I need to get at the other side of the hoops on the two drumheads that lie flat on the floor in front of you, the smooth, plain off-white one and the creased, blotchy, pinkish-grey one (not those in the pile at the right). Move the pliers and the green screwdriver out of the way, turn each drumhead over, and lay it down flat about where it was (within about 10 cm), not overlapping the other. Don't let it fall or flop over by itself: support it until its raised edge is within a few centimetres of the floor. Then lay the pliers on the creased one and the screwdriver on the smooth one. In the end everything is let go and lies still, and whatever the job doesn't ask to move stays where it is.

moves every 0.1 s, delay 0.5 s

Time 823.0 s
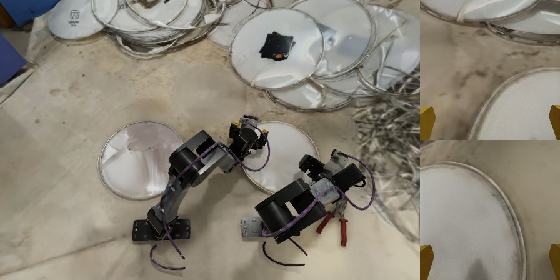C562 R603726339515569571585528455092 L545729385538540583592488463093

R504505505500500499500 L507493507504500495500
R502504504 L506495506503500496500
R501503504 L505497506503500496500
R501503504 L504499505502500497500
R500505504 L503501504502500497500
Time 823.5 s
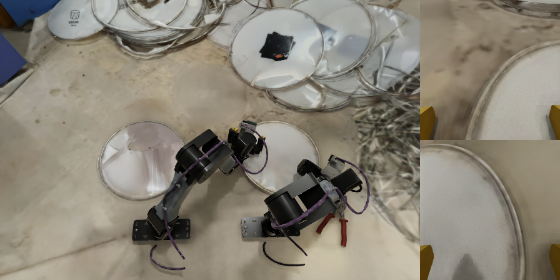C562 R603733338514571569584529453092 L544739384536545581593491464093

R500506503 L503504503
R500505503 L503506503
R501505503 L502509502499501499500
R500505503499501501500 L501511501
R500506503 L501514500
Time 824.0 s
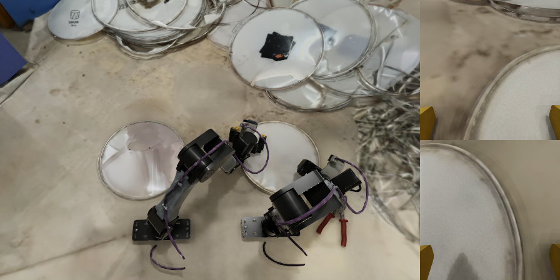C562 R604735339514570570584529454092 L545739385536543583593491464093

R500505503 L501517500497501500500
R501506503 L500518499497501500500
R501506502 L499520498496501501500
R500506502 L498520496495501501500
R498506501498502502500 L497520495494501501500
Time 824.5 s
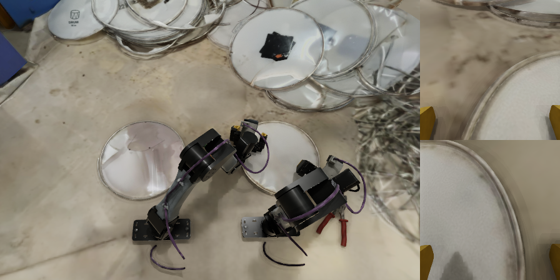C562 R604736339513570570584529455092 L546739387536541584593491464093

R497506500498502503500 L497520495494502501500
R497506499497502503500 L497520494494502502500
R497506498497502503500 L497521494494502502500
R497506498497502503500 L497520494494502502500
R497506498497502503500 L497520494494502502500
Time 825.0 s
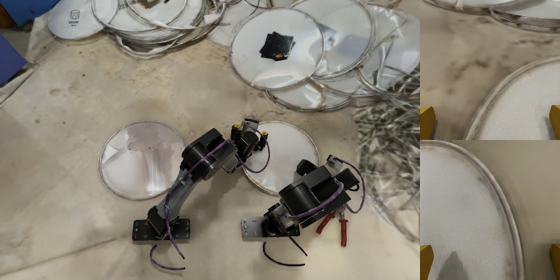C562 R605737340514569571585528455092 L547739388536538585593491465093

R497506498497502504500 L497520494494502502500
R496506498497502504500 L497520494494502502500
R497506498497502503500 L497520494494502502500
R497506498497502503500 L497520494494502502500
R497506498497502503500 L497520494494502502500
R497506498497502504500 L497520494494502501500
R497506498497502504500 L497520494494502502500
R497506498497502503500 L498520494494502502500
R497506498497502503500 L498520493494502502500
R496506498497502503500 L498520493494502502500
R496506498497502503500 L497520494494502502500
R496506498497502503500 L497520494494502502500
R497506497497502503500 L497520494494502502500
R497506497497502503500 L497520494494502502500
R497506497497502503500 L497520494494502502500
R497506497497502503500 L497520494494502502500
R496506497497502503500 L498520493494502502500
